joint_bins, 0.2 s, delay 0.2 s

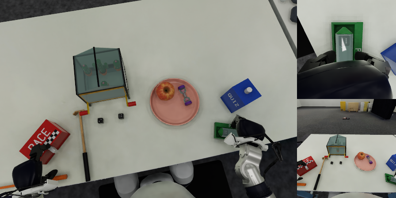R joints 28 -53 0 -22 -40 41 17, 218 -325 27, 7 15 -99, 95 -32 2, 38, tips -20 60 131, -21 104 125, -47 35 52. L joints 30 54 17 1 19 -12 -1, 244 339 70, 37 -33 -87, 93 5 37, 75, tips 23 39 134, 24 122 133, 49 36 55. Camera 181 6 755, 30 -5 -95, -18 -98 0

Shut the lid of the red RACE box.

128 128 128 128 128 128 128 110 128 128 128 128 128 128 128 128 128 129 129 129 125 127 130 127 212 128 128 128 128 128 128 128 128 128
